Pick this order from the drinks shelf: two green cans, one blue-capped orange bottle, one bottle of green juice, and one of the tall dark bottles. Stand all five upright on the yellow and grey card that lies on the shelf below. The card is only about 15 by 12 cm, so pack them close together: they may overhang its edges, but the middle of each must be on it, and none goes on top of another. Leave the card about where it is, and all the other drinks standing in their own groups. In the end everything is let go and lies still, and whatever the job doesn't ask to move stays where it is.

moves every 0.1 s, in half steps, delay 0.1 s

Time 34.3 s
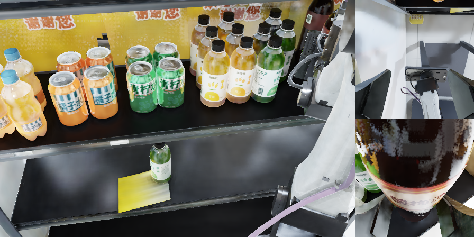C543 R579593393540516590592501460062 L406546326492589545598500517087

R451526420487480504490
R445536421485478506490
R441538423485476506490
R439532432487476504490
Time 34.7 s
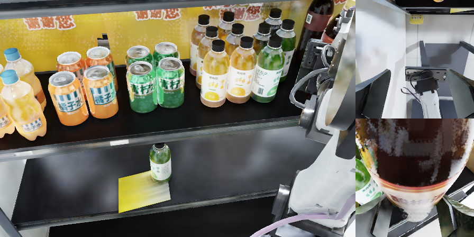C543 R573590380533513593594500467061 L406546326492589545598500517087

R436528440487476504490
R430530451485476506490
R425536457480476509490
R416544467476476511490
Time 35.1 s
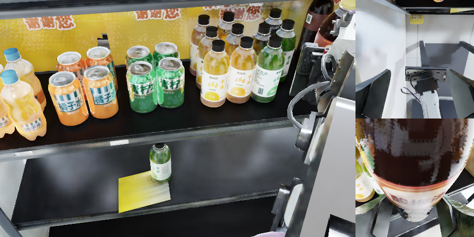C543 R565582371525504597597498475062 L406546326492589545598500517087

R404552478474474512490
R403560484472474512490
R415562484470480512490
R426556483473488508490
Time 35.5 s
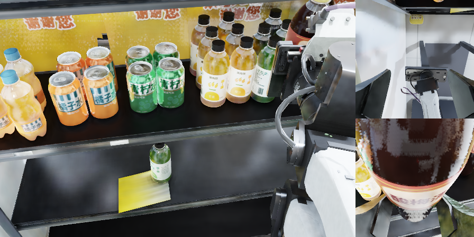C543 R548578369507501600600497493062 L406546326492589545598500517087

R428548483475490506490
R430542484477492505490
R436538484479494505490
R440536485479496503490
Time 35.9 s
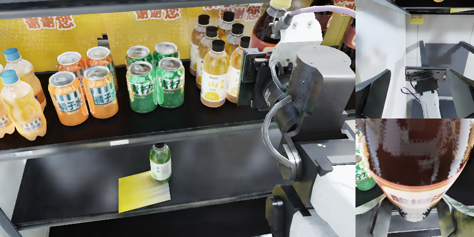C543 R532580367492505600600498508062 L406546326492589545598500517087

R439534487482498501490
R441534487484498500490
R441534489486500498490
R443534492488504498490
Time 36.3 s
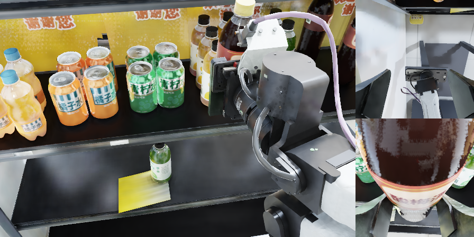C543 R518583363481509598598499519062 L406546326492589545598500517087

R443534492492506499490
R445536492494508501490
R447538492494510501490
R451546491494512501490
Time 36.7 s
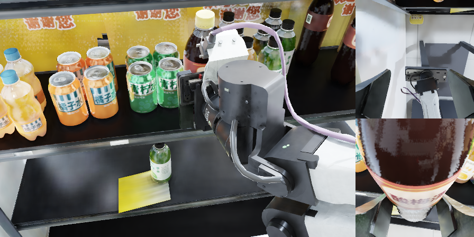C543 R504588360474514596596498526062 L406546326492589545598500517087

R451552487494512501490
R454554485493514503490
R458550484495516505490
R460554486495518503490
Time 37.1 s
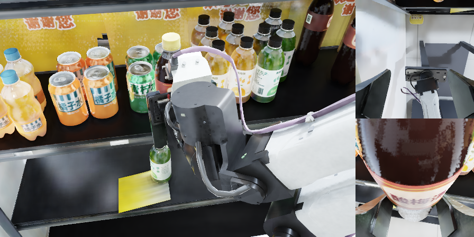C543 R493597357472519594596497529062 L406546326492589545598500517087

R459554490497520504490
R456556494499520504490
R461562492499520504490
R467570491500522502490
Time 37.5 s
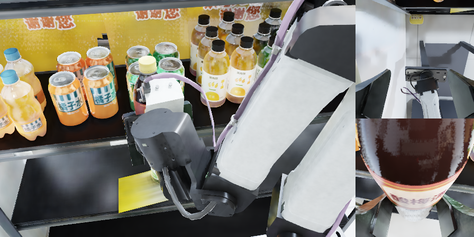C543 R483606354473521594596498528062 L406546326492589545598500517087

R473576492500522500490
R481584491501522496490
R489592492501522492490
R499598492502522488490
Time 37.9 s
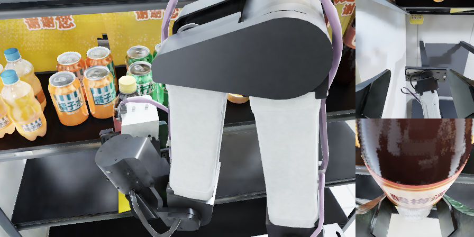C543 R472615352475520595597504525062 L406546326492589545598500517087

R505604491502522486490
R511606492502522484490
R517610492503520482490
R525614494505520479490
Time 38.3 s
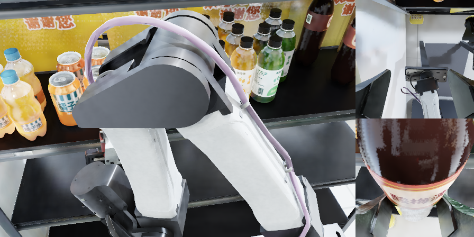C543 R464626351477519595597508521062 L406546326492589545598500517087

R531618494505522477490
R537618497506522475490
R538618500506522475490
R542618504506522473490
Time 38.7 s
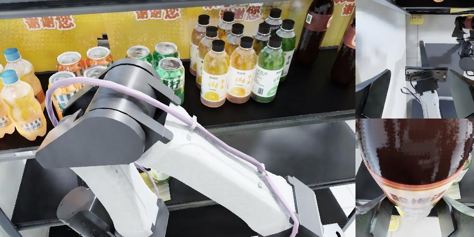C543 R457639351480518596598511518062 L406546326492589545598500517087

R546620505507520469490
R549622507507520467490
R553618508507520467490
R564598505505518464490
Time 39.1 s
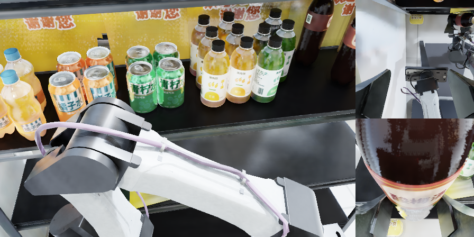C543 R451652352483516597598514515062 L406546326492589545598500517087

R570588508503518464490
R571582510503518464490
R569584510504518462490
R575586509502518460490
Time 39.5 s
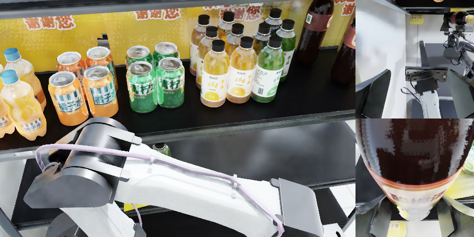C543 R447659353484515598598516514062 L406546326492589545598500517087

R586578509502518458490
R590574509502518458490
R592574509502518456490
R588576509500516456490
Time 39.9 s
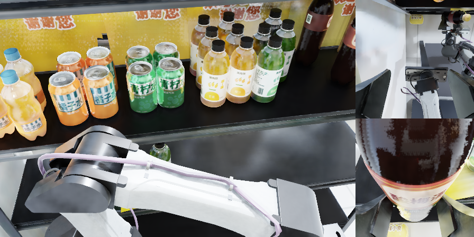C543 R446662354485514598598517513062 L406546326492589545598500517087

R586574509500516458490
R584574508500516458490
R586572507500516458490
R589570503500514456490
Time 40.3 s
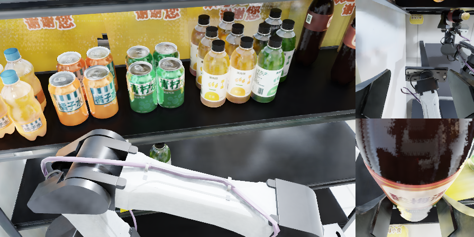C543 R445664356486514598598518511062 L406546326492589545598500517087

R593566499498514455490
R591564499500514456490
R589562499500514458490
R589562499500514458490
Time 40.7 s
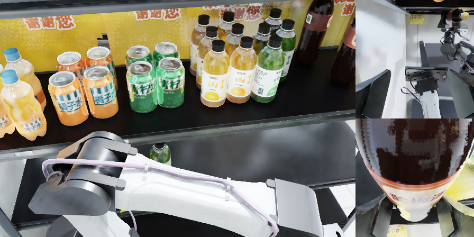C543 R445666356487514598598516511062 L406546326492589545598500517087

R583554500500514462490
R565540499499510465490
R545524498498506473490
R527516496499504480490
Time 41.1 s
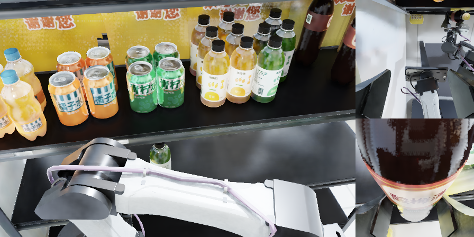C543 R453671357493514599600506506062 L406546326492589545598500517087

R519512495498502486490
R511510496497500490490
R507506497499500494490
hold
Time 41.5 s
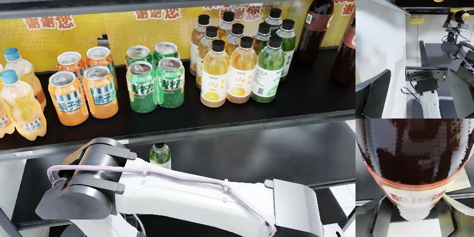C543 R456673356495515599600499505062 L406546326492589545598500517087

hold
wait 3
R496500516
R495500534500498502490
R490502555
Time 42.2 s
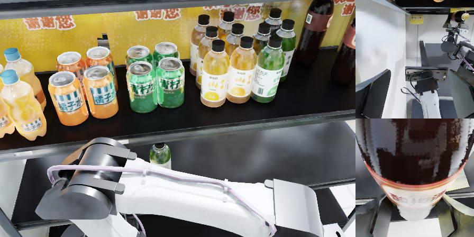C543 R457673357496515599600497505062 L406546326492589545598500517087

R485504573499496506490
R476502579499492506490
R467500576499488508490
R461498573499486508490
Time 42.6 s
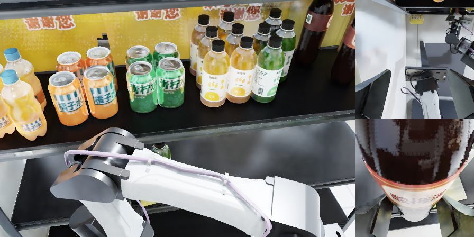C543 R460675368501516599600495500062 L406546326492589545598500517087

R457496575499484508490
R458494569501484510490
R458492565501484510490
R461492543501484510490
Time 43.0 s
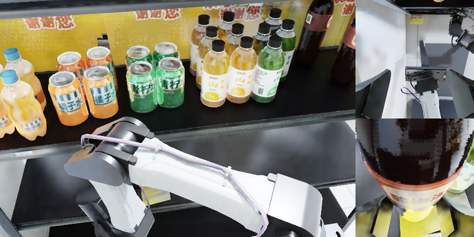C543 R459676379501517599600494500062 L406546326492589545598500517087

R461492533501484510490
R459492528503484508490
R459494532503484508490
R463494535503486508490
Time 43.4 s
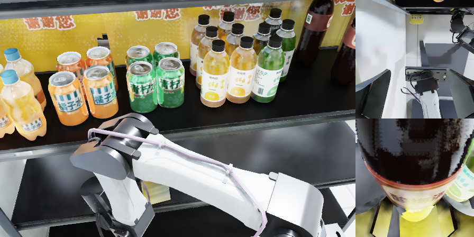C543 R458676383500517598600495501062 L406546326492589545598500517087

R467492530501486508490
R468494526501486510490
R466498523503486510490
R465498521503486510490
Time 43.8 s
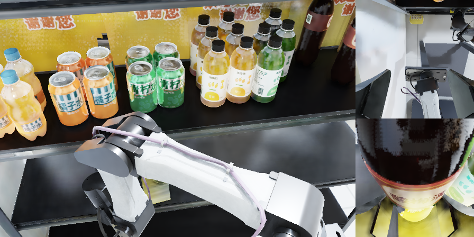C543 R458677386500518598600494501062 L406546326492589545598500517087

R465502517503486510490
R468504513503486508490
R470506512503486508490
R473506508501486506490
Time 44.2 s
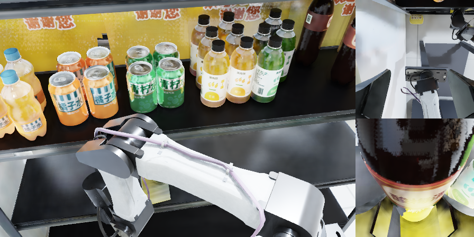C543 R457678387500517599600496501062 L406546326492589545598500517087

R477506507499486506490
R477506507499486506490
R477506507499486506490
R477506507499486506490
R477506507499486506490
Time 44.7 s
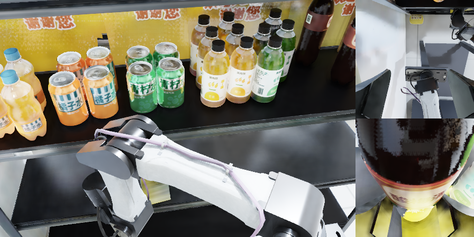C543 R457678387500516599600497501062 L406546326492589545598500517087

R477506505499486504490
R480506501498488502490
R484506498498490502490
R488506496498492500490
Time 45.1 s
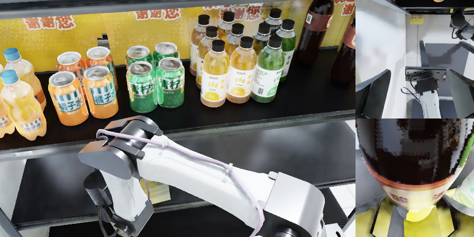C543 R456678389497516599600499503062 L406546326492589545598500517087

R490506497498494500490
R493504495
R497504495
R499504496
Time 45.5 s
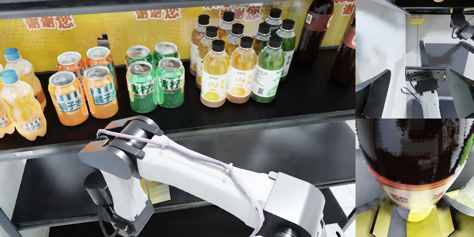C543 R454678389495516599600499505062 L406546326492589545598500517087

R501504496
R503504496
R502504498
R504504499
R504504499
R502504498
R504504499
R504504499
R504504499
R504504499498500498520
R504504499498500498520
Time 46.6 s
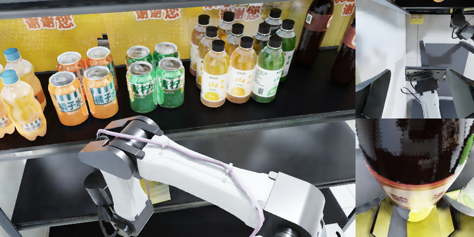C543 R454678389494516599600499506062 L406546326492589545598500517087

R504504499498500498518
R504502499
R504502499
R504502499
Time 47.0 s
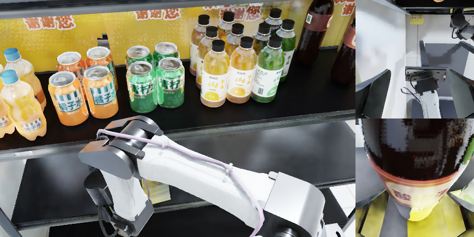C543 R454678389493517598600499507080 L406546326492589545598500517087

hold
hold
hold
R499496482
R497492465
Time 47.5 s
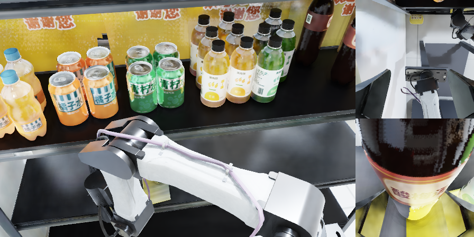C543 R454679388493517598600498507080 L406546326492589545598500517087

R498490447
R491482436503502505500
R487472437507504507500
R488464444508506511500
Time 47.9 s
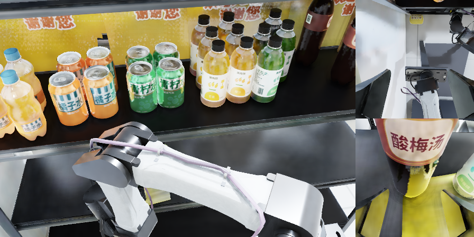C543 R456682378492521597599493510080 L406546326492589545598500517087

R485446453508506513500
R478432458508506515500
R461400462507500519500
R447378462507496519500
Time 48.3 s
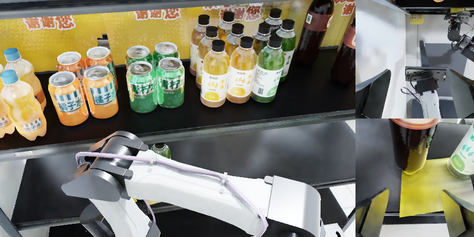C543 R458681368490522597599491512080 L406546326492589545598500517087

R442356457506490517500
R438346453504484515500
R442342451502482512507
R445344449501478510507
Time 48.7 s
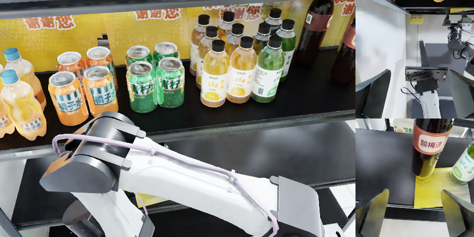C543 R452662360481521596598495520082 L406546326492589545598500517087

R446348452497474508500
R448352452497472504500
R450352454498470502500
R454354455498468500500
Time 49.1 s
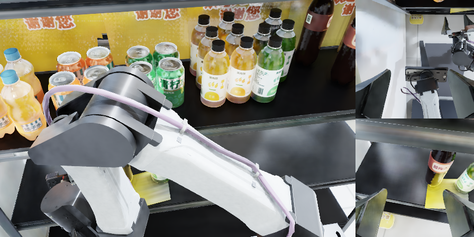C543 R445639352469520593595500532086 L406546326492589545598500517087

R462362456501466496500
R468368457503466494500
R472386459503468492500
R477400462503470492500
